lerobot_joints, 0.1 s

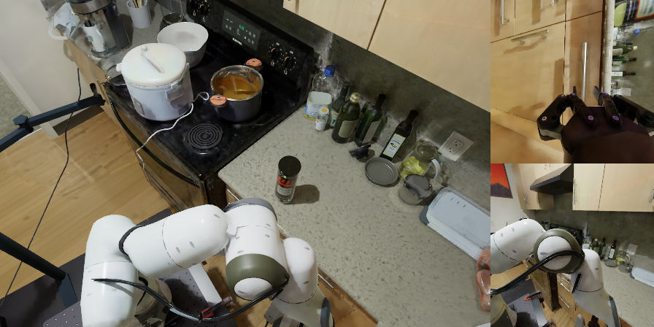R joints -23 60 -23 -118 113 95 -74, 489 -226 383, 81 47 -35, 35 9 93, 46. Camera 131 -335 1528, 32 48 -82, 83 -56 0
{"j1.pos": -23.4, "j2.pos": 59.9, "j3.pos": -23.0, "j4.pos": -117.8, "j5.pos": 113.3, "j6.pos": 94.8, "j7.pos": -73.9, "grip.pos": 53}

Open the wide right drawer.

{"j1.pos": -22.9, "j2.pos": 61.9, "j3.pos": -20.5, "j4.pos": -115.2, "j5.pos": 116.1, "j6.pos": 96.4, "j7.pos": -72.5, "grip.pos": 53}
